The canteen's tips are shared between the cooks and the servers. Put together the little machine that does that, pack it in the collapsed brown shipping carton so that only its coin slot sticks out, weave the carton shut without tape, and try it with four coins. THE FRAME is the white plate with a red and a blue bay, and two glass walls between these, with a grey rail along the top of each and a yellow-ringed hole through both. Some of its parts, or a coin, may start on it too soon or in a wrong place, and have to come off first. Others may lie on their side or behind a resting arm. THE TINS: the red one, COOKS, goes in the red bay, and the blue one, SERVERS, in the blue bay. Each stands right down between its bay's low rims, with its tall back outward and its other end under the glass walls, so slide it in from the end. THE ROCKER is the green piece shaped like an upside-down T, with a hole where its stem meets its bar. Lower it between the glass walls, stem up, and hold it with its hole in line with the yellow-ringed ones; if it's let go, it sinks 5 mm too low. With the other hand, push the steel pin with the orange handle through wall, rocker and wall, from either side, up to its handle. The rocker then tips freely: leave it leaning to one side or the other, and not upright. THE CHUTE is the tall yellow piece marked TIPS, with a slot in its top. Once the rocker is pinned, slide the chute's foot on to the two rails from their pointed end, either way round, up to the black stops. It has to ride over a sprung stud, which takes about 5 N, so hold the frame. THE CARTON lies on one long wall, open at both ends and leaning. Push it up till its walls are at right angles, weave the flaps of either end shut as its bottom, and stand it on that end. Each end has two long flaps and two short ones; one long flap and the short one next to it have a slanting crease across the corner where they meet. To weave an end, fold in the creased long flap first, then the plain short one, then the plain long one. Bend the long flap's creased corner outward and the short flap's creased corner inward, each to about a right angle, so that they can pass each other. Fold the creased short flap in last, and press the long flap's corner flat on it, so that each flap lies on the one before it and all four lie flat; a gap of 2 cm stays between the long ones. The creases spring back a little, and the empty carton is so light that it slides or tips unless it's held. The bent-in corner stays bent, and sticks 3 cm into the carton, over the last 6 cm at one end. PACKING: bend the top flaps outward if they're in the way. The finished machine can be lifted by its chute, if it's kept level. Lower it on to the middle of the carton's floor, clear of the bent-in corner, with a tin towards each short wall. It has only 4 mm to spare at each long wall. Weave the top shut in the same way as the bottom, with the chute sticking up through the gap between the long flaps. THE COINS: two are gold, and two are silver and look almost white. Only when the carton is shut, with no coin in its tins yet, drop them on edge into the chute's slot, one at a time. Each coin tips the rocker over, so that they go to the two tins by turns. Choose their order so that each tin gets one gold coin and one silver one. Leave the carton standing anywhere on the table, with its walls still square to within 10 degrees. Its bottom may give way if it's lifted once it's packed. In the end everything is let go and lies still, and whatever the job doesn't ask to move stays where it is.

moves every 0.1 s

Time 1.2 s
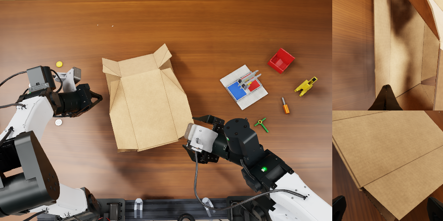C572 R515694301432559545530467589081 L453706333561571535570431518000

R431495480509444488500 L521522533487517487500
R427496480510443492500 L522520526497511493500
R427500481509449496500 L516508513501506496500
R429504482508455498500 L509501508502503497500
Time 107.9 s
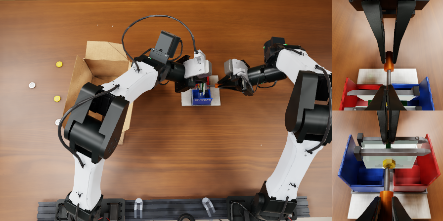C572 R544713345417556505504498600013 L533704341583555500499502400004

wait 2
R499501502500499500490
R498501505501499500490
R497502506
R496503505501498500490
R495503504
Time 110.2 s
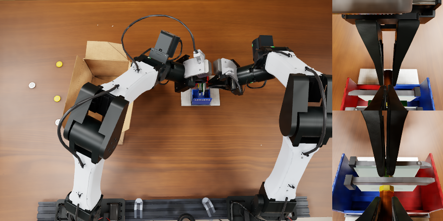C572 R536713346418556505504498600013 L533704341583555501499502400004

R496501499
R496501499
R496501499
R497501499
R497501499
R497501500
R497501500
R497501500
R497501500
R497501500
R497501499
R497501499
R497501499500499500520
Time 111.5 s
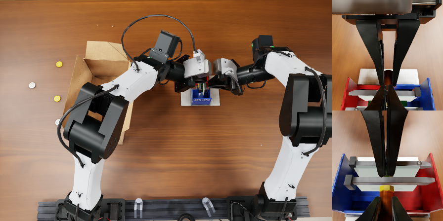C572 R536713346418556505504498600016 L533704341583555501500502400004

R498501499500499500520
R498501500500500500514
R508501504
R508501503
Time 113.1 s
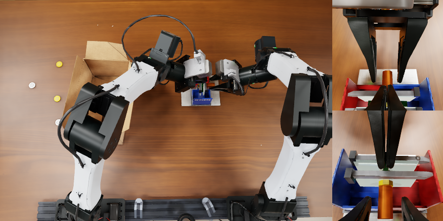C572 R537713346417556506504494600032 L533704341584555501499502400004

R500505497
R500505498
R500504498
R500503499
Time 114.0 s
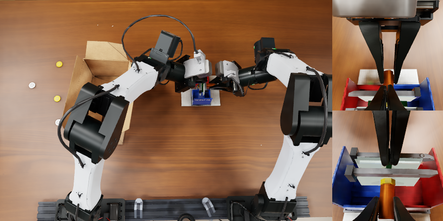C572 R537714345417556506503495600015 L533704341584555500499502400004

R501500500499500499490
R501500500499500499493
R501500501500500499493
R501500501500500499493
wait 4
R495497501
R488494502501500500490
R489494502
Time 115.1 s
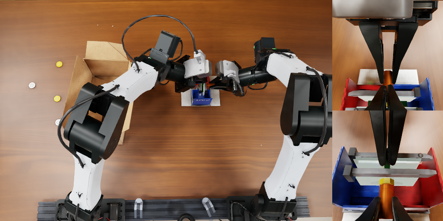C572 R537714345417556506504496600014 L533704341584555500499502400004

R487494501
R489497499
R491500497
R492500496 L502500498
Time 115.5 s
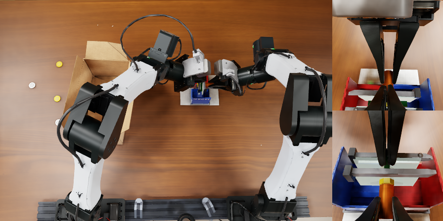C572 R537714346417556507505496600014 L532704342583555501500502400004

R492500496 L503500498
R492500496 L503500498
R492500496 L503500498
R492500496 L503500498
R492500496 L502500498
R492500496 L502500498
R492500496 L502500498
R492500496 L502500498
R492500496 L502500498
R492500496 L502500499
R492500496 L502500499
R492500496 L502500499
R492500496 L502500499
R492500496 L502500499
R496500497501498500518 L502500499500500500521
R500500499501499500518 L502500499500500500521
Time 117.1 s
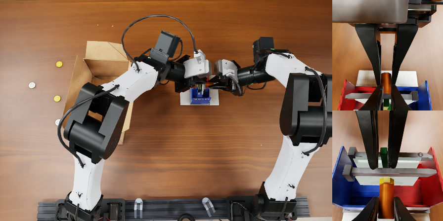C572 R537715346417556507505496600023 L534704340584555499498502400017

R502501501501499500513 L499500501500500500514
R504501503 L490501510500497500500
R512484504502500499527 L488502512501496501500
R518464506504500497527 L490502510501496501500
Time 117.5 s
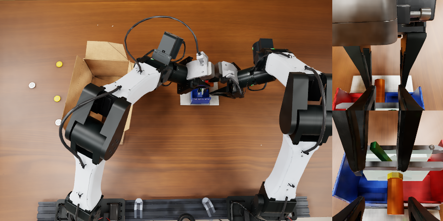C572 R538715344419558502504502600050 L535704339584554498497502400024

R540461509495513490513 L491505514501498500500
R558464511487525483500 L490508517500500500500
R564469511481535480500 L493507520
R562474510479539479500 L496505518
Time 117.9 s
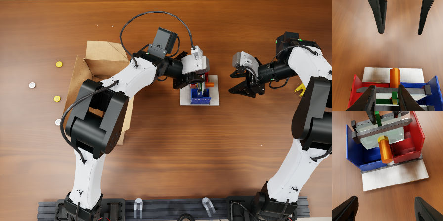C572 R556709344430571508529517594057 L532705345584555500500500400024

R555478506478542480500 L487489511501501499500
R551479505478544481500 L474475506501500498500
R550478505480547481500 L476458498493486500500
R550478506482549482500 L482443492486472503500
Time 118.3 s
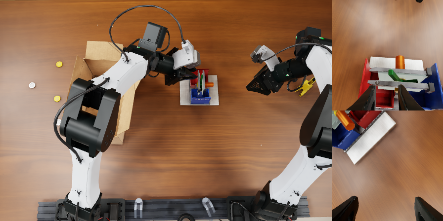C572 R572707343452587512568529567057 L525701346583555502507494400024

R549477506484551482500 L491437479479462499500
R549476505486552483500 L496444472474457495500
R549476505489553483500 L494469462467455491476
R550475504491554483500 L492488460464454488476
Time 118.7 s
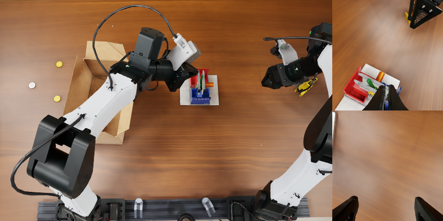C572 R587705341475596511595523520057 L525681337583551524541474413003

R551476504494555483500 L490502459463455483495
R552476504495556482500 L489507461464455479500
R554478503497556482500 L488516465463457476500
R557479504499556481500 L488524469463458473500
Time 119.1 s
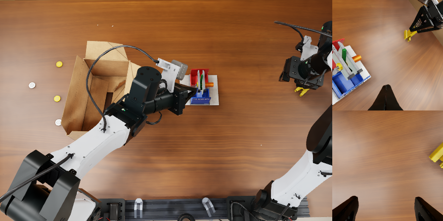C572 R599703340495599509596507474057 L524681325582543539558444441000

R560480502501554483500 L488538477463461471500
R563481502502552484500 L488549482462463470500
R547494505504539489500 L488554486463467470500
R529507508504526493500 L489561487463472471500
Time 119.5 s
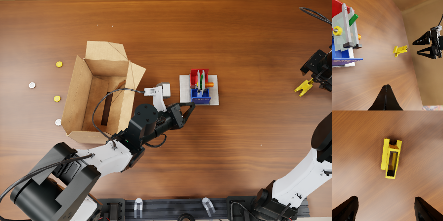C572 R615699340514599505572493431057 L523688319580527554544413478000

R513508507504514497500 L496553500469477474500
R506504504502508498500 L503546512474482478500
R503501501502504499500 L506530525482487486500
R503501501501503499500 L510513534490491492500
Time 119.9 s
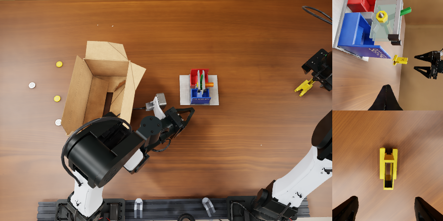C572 R617701341517598506564493424057 L524704322576524561523403509000

R503501501 L508498527497494495500
R502501501 L501499515499496498500
R502501501 L497504505498497500500
L497505504498497501500
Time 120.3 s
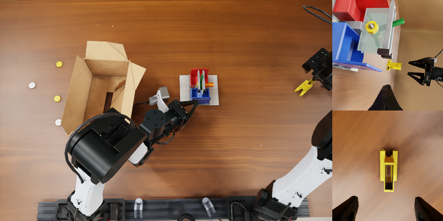C572 R618701342518598506563494423057 L526702327575521562518402512000

R501501499 L497505504498497501500
R500502499 L498504504
R500502499 L498502504
R500501498 L498502503
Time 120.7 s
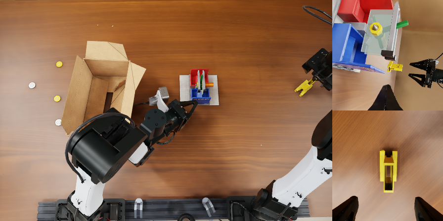C572 R618701342518598506563494422057 L526703328574523563518403513000

L498501502
hold
hold
hold
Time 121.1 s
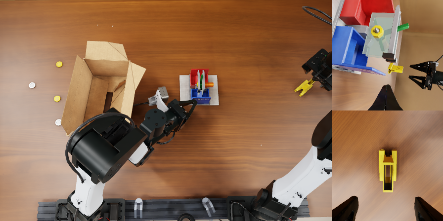C572 R618701342518598506563493422057 L526703328573523564519403514000

hold
R503515504502498501500 L504501507
R505530507503496502500 L507502514
R503534504501496502500 L509502519
R498532501498496503500 L509501518
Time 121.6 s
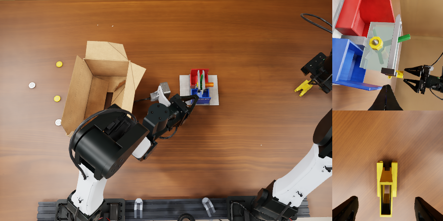C572 R620710343519598509563495423057 L527704334572523565519403514000

R498523502499498502500 L507500510
R501518503500500501500 L504500503
R500511502 L503500498
R499507500 L503500498
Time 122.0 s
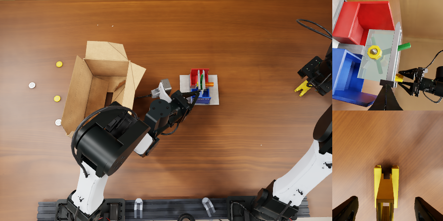C572 R621715343518598508563494423057 L528704336572523566519403514000

R499503501 L503499498
R499502501 L503499498
R499501501 L503499498
R499501501 L503499498
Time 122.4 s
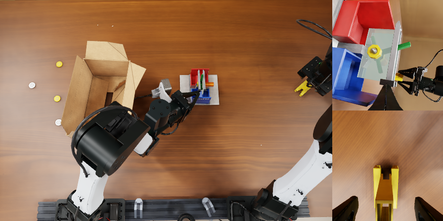C572 R621715343518598508563494423057 L528704336572523565518403514000

R499501501 L502499498
R498501501 L502499499
R499501501
hold
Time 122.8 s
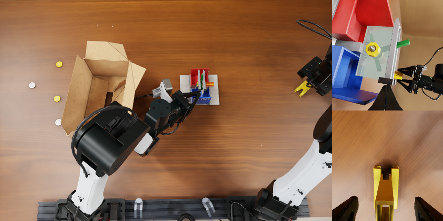C572 R621715343518598508563495423057 L529704336573523564518403514000

hold
hold
hold
hold
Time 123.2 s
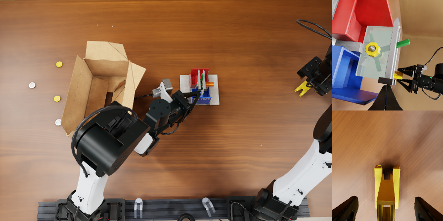C572 R621715343517598508563495423057 L529704336573523564518403514000

R500500500500500500460
R500500500500500500460
R500500500500500500470
R500500500500500500488
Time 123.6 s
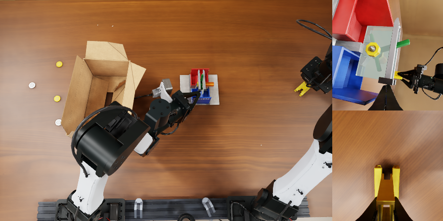C572 R621715343517598508563495423013 L529704336573523564519403514000

R500500500500500500493
R500500500500500500494
R500500500500500500494
R493478504501498499490
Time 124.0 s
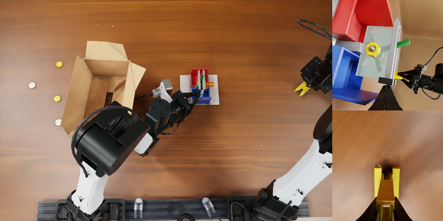C572 R621715343517598508563495423013 L529704336573523564519403514000

R486456507502496499490
R464448513503493498490
R445444525507490496490
R426444531509482497490
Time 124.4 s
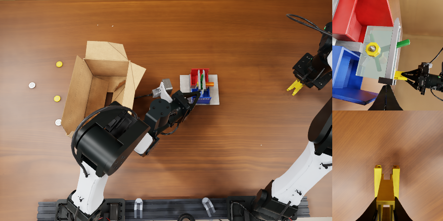C572 R608709344514599504570493429013 L529704336573523564519403514000

R421446529508478498490
R423453525506476499490
R423459523505474499490
R421459523506472500490
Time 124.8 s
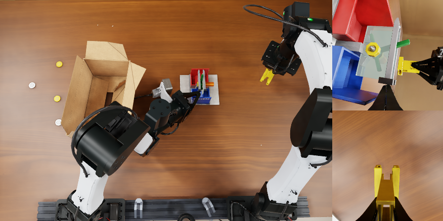C572 R583700350512599507586493450013 L529704336573523564519403514000

R420461522506471500490
R419466522504472501490
R419473520502473501490
R418480519502475501490
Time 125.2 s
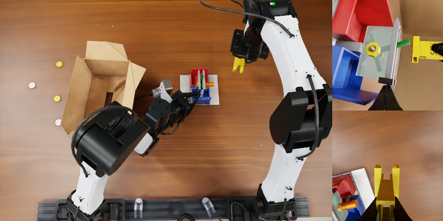C572 R561692356509599511596494474013 L529704336573523564519403514000

R418482518502477501490
R426492516503481501490
R435503515504485501490
R458511509503490501490
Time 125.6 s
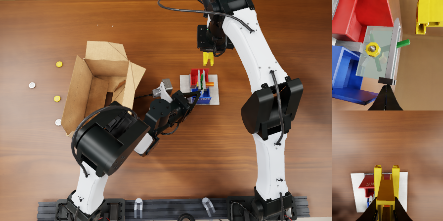C572 R537692362505599514600495495013 L529704336573523564519403514000

R475512505503493501490
R488505503504496501490
R493503497501497500490
R497500496500498499490
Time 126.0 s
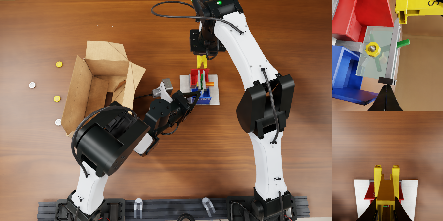C572 R532699364505599513600495499013 L529704336573523564519403514000

R500500500501499499490
hold
R500498499
R499496499
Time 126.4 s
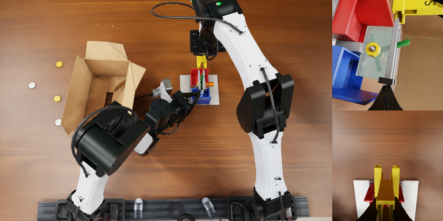C572 R532700364505599513600495499013 L529704336573523564519403514000

R499496499
R499496499
R499496499
R500495500
R500495500
R499495500
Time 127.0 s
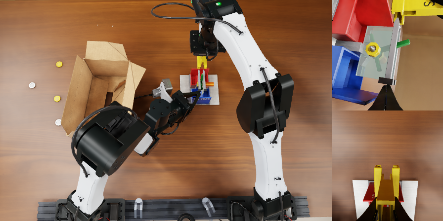C572 R533700364505599513600495499013 L529704336573523564519403514000

R499495500
R499495500
R499495500
R498495499
R498496499
R496502499499499500490
R495508498
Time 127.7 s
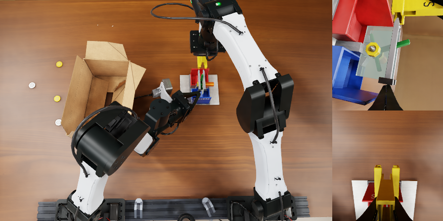C572 R532700364506599514600494499013 L529704336573523564519403514000

R496505498
R497502496
R497501495
R497500495
R498500495
R498500495
R498500495
R498500495
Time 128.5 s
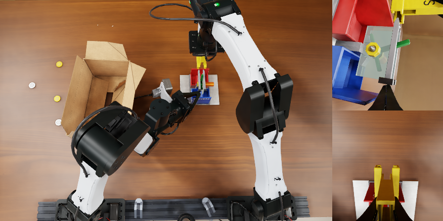C572 R532700364506599514600494500013 L529704336573523564519403514000

R498500496
R499500496
R499500498
hold
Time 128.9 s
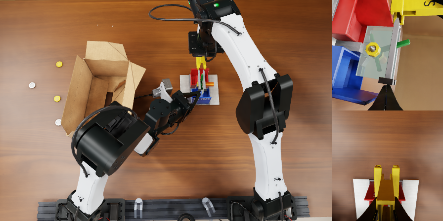C572 R532700363506599514600494500013 L529704336573523564519403514000

hold
hold
R498500499
R498500499
R498500499
R499500499500499500490
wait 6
R500502498499500500490
R500503497
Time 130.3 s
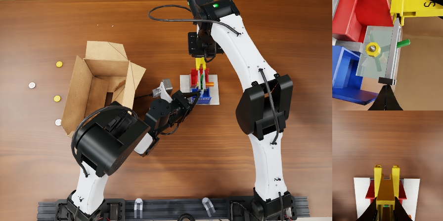C572 R531700362506599513600494501013 L529704336573523564519403514000

R500503495498499500490
R500503494
R500502492498499499490
R500502491
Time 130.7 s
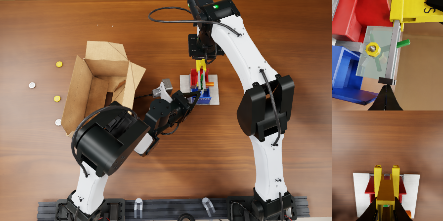C572 R531700360506599512600494501013 L529704336573523564519403514000

R500502490498499499490
R500503490497499499490
R500503493497499499490
R500503494
